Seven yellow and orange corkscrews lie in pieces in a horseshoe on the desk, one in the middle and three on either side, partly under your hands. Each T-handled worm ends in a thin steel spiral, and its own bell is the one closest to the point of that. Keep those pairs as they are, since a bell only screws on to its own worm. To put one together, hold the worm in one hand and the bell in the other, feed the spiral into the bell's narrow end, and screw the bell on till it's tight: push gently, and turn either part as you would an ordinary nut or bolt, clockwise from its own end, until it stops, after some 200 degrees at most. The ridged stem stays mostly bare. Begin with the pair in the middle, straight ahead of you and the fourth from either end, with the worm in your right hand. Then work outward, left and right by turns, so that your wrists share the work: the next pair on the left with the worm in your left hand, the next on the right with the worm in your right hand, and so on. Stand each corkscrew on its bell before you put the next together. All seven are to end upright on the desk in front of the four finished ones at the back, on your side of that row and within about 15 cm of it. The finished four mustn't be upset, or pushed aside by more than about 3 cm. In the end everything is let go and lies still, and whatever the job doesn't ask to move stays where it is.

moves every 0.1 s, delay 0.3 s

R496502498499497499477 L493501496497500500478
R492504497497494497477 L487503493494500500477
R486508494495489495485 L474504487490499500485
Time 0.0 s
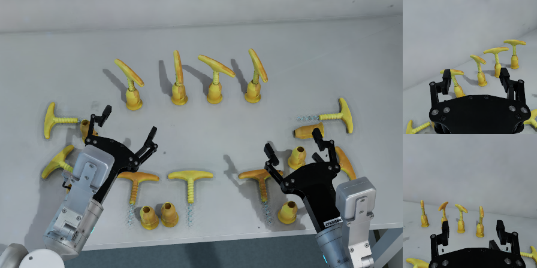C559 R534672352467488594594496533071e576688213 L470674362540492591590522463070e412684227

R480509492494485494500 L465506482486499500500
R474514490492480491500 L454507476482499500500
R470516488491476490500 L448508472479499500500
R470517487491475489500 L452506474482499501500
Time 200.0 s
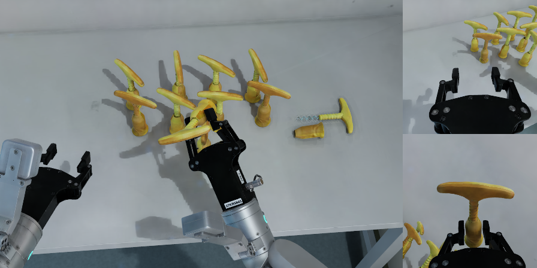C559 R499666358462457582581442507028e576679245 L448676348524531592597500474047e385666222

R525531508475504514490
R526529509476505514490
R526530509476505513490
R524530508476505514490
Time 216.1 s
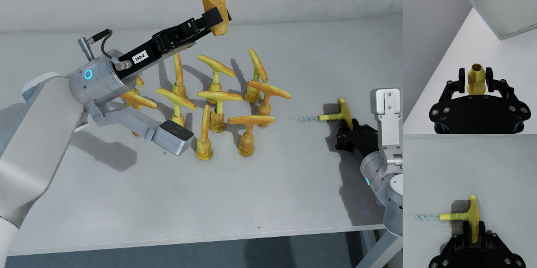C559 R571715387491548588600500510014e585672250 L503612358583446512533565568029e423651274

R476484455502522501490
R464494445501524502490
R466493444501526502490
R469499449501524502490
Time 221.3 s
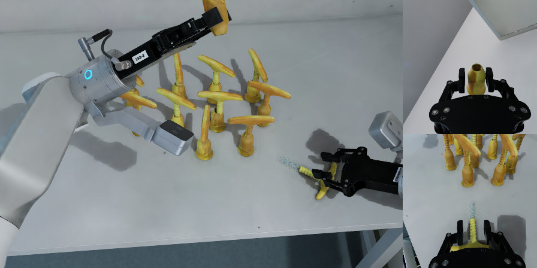C559 R552706359423547543549500587031e599659253 L503612358583446512533565568029e423651274

R494518502
R498514501
R500510501
R499508500
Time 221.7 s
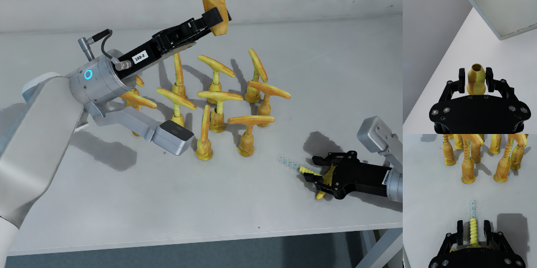C559 R549713360422547542548500588031e595660255 L503612358583446512533565568029e423651274

R500504499500499500469
R500503499499499500469
R500502499499500500481
R500501499500500500490
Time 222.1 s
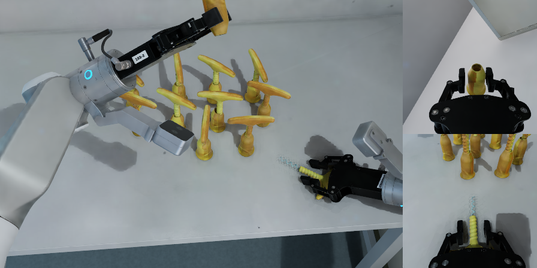C559 R549716360422547542548500588025e593660256 L503612358583446512533565568029e423651274

R500501499500500500490
R501501499500500500490
R501501499
R501501499
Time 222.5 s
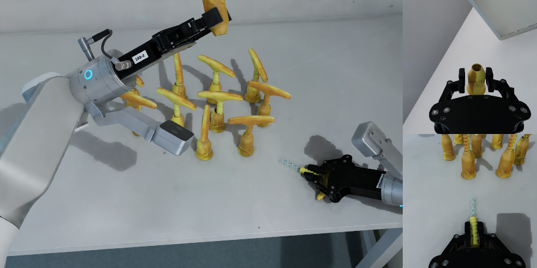C559 R548716360422547542548501588010e593660257 L503612358583446512533565568029e423651274

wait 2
R501494499
R501486499
R496469500503502499490
R492458500506504499490
R483452492512509498490
R485469492510507498490
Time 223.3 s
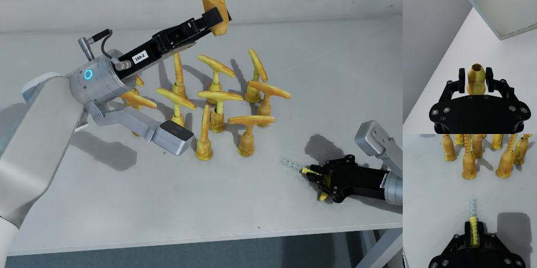C559 R549713360423548542549501587010e596660254 L503612358583446512533565568029e423651274

R478468484513508498490
R475454487519516497490
R466446478522516496490
R466446478522516496490
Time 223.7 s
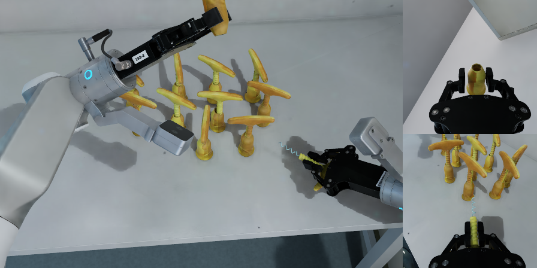C559 R545697358431543558559487580010e605660242 L503612358583446512533565568029e423651274

R466446478522517496490
R466445479522517496490
R464446478521516497490
R464446479522517497490
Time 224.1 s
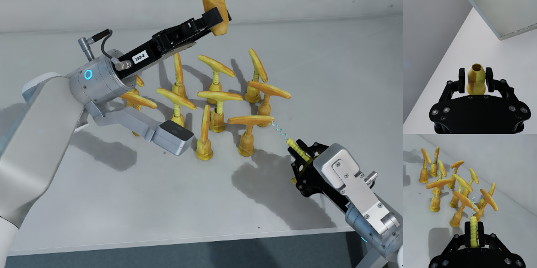C559 R534674351457521588576457548010e606665230 L503612358583446512533565568029e423651274

R464446480522517497490
R464447481521516498490
R466448482521516497491
R471456488517513497491
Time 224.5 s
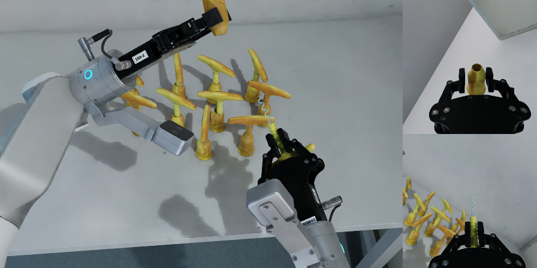C559 R524654345481496598581442513010e596674231 L503612358583446512533565568029e423651274

R475461494513509498491
R484471503508505499491
R489481509503502500491
R496490507
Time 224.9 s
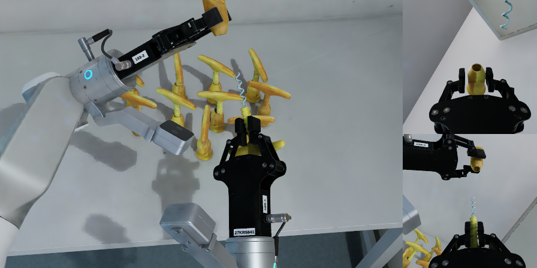C559 R512635338502470595577439479010e577681240 L503612358583446512533565568029e423651274

R498494502
R500497501
R500497501
R500497500
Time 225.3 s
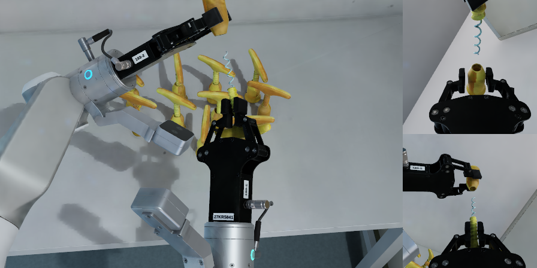C559 R509629340505465594575440474010e571681245 L503612358583446512533565568029e423651274

R500497500
R500498500
hold
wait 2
R499497502
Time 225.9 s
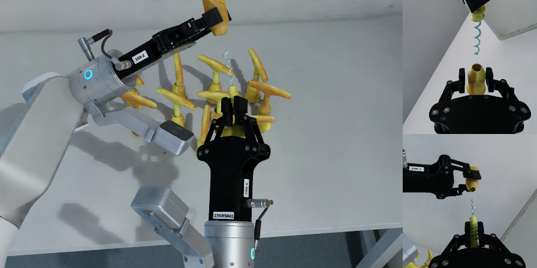C559 R509629341505465594575440474010e570681245 L503612358583446512533565568029e423651274

R499496503499500500491
R499496504
R498495504498500500491
R499496503
R499495503
R498496505
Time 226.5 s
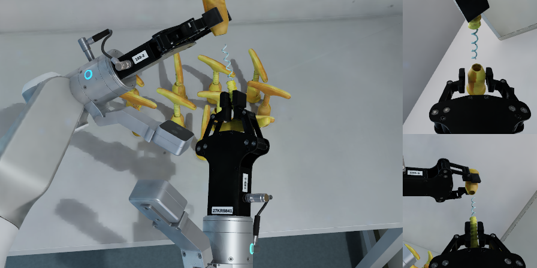C559 R508627342505466594576440475010e570680247 L503612358583446512533565568029e423651274

R499497505
R499497505
R499497505
R499497505
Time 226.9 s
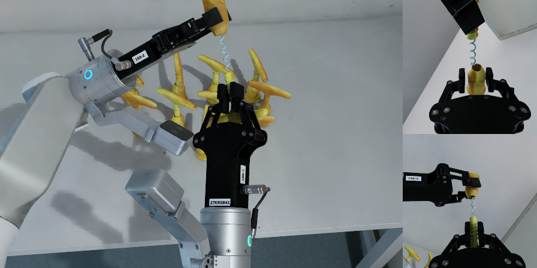C559 R507625343505467594576440475010e568679249 L503612358583446512533565568029e423651274

R499497505
R499496506e493500502
R499497505e493501501
R499498505
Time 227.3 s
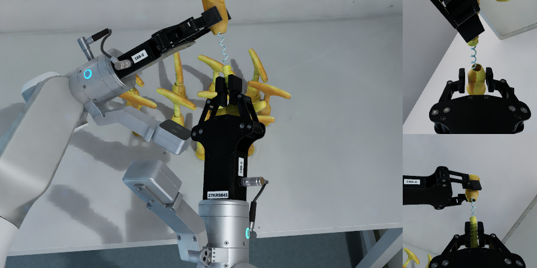C559 R507624345505467594576439475010e567679250 L503612358583446512533565569029e423651274

R498498505
R499496505
R499496505
R499497505
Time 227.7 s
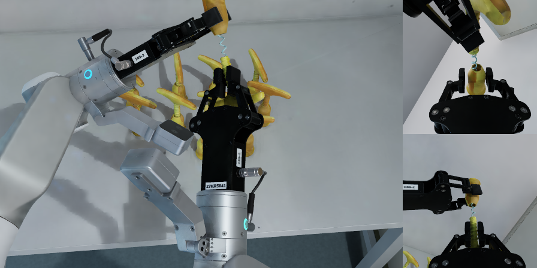C559 R506622347505467594576439475010e565678251 L503612358583446512533565568029e423651274

R498498505
R498497505
R498496506
R499497504
